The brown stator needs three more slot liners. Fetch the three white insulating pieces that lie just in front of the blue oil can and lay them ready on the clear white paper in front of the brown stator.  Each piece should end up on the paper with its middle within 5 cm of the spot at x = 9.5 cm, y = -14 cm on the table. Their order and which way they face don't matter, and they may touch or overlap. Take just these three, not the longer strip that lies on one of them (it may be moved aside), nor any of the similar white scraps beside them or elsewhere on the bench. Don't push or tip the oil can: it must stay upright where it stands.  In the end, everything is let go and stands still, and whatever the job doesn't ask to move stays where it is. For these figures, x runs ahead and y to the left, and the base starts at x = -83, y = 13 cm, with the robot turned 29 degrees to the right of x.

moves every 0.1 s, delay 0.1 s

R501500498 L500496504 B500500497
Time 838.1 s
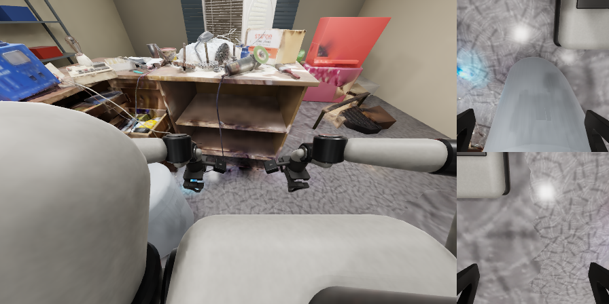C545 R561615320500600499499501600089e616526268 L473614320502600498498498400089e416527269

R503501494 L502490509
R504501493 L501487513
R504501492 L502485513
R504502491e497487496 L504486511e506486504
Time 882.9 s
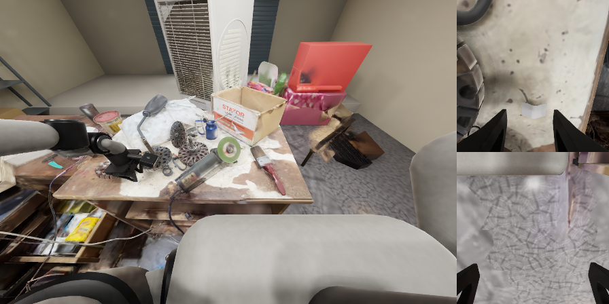C546 R583674265500600499500501600089e619549262 L418607322502600498498498400037e424507248

L526477518500501497494
L526480520500501496489
L528482522500502496493
L527486523500502497489
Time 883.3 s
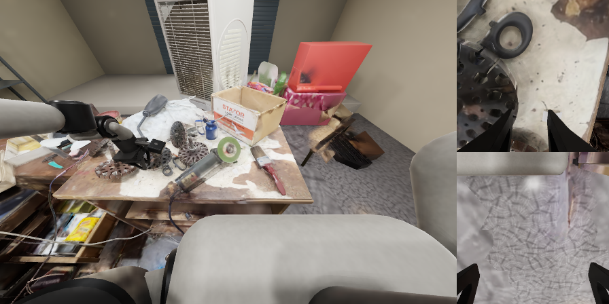C546 R583674265500600499500501600089e619549262 L428600329508600498497499400024e425505251

L526488524500502497493
L524490525500502496489
L524494524499502496494
L525497524498502496494
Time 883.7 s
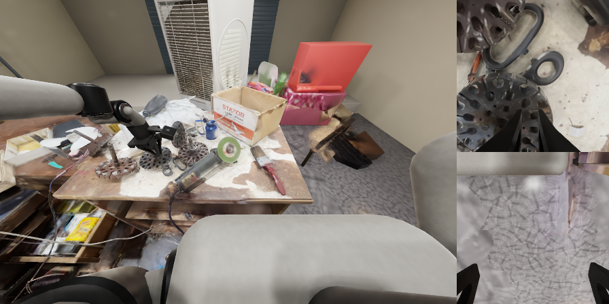C546 R583674265500600499500501600089e619549262 L438595339513599499494500400009e426505258

L526498525498502496500
L525499526499502496500e502509525
L525501525499502496500e503510525
L523505523498502496496
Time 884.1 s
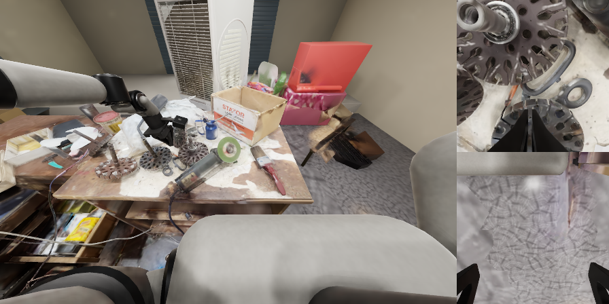C546 R583674265500600499500501600089e619549262 L448593350519598499491501400003e428508268

L523507523498501496500
L527505525499502496500
L529507524499502496500
L528510521498502497500
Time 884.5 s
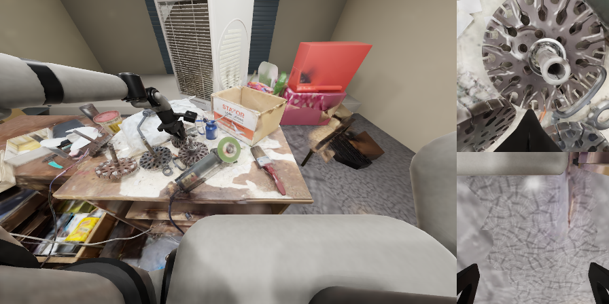C546 R583674265500600499500501600089e619549262 L456596360523597498490500401000e431512278

L529513520498502497500
L530515519499501497500
L529517517
L526520513
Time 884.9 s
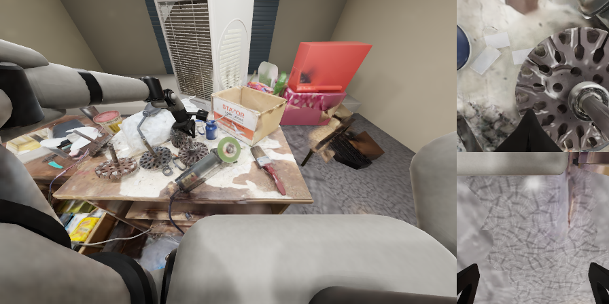C546 R583674265500600499500501600089e619549262 L466601368527596495488498401000e436517287

L523518511
L516513507
L512510505
L510509506
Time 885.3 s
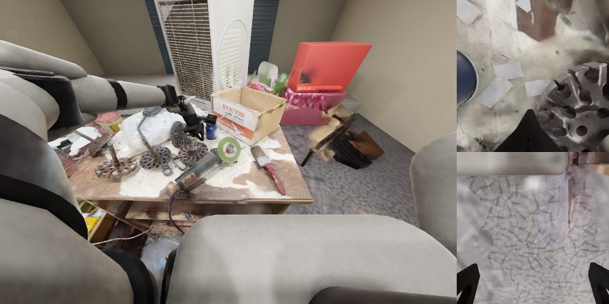C546 R583674265500600499500501600089e619549262 L473607370527596495487498401000e439522292

L510510505e502510507
L508507503e500508504
L505507500
L506506500
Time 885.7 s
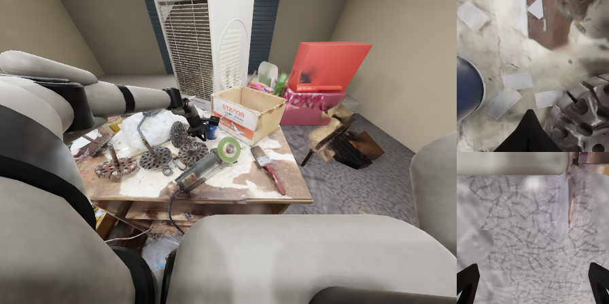C546 R583674265500600499500501600089e619549262 L475610372527596495488499401000e440524294

L506506501
L506505502
L504504502
L503503502
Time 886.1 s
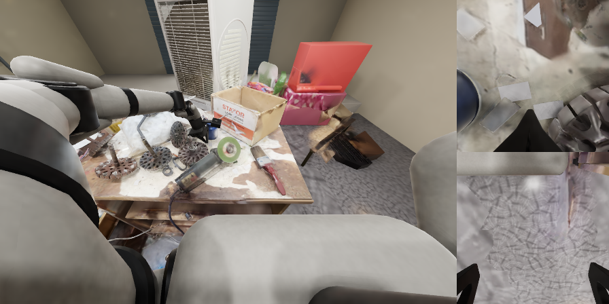C546 R583674265500600499500501600089e619549262 L477612372527596495487498401000e440525295

L504503502
L504503502
L503502502
L501500502
